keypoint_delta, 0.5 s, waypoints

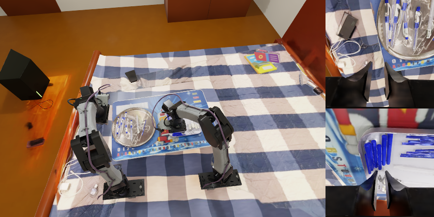R 96 959 444, 1 100 -3, -15 4 99, 14. L -338 839 442, 4 95 30, 100 -1 -9, 24. Camera 981, -2 85 53, 100 2 0

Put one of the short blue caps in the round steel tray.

R503495497500501501498500510 L500500500504500500495500501
